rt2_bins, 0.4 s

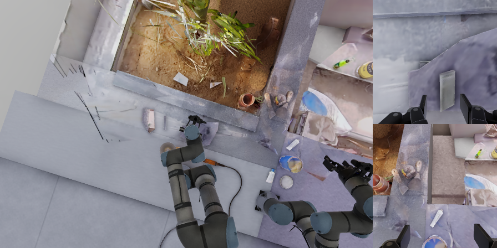R 379 -360 425, 50 1 -87, 2 -100 0, 87. L 300 336 103, 0 1 -100, -4 -100 -1, 50. Camera 282 353 1422, 5 2 -100, 30 -95 0

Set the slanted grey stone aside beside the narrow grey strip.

0 128 128 128 128 128 128 0 128 129 128 128 128 127 108
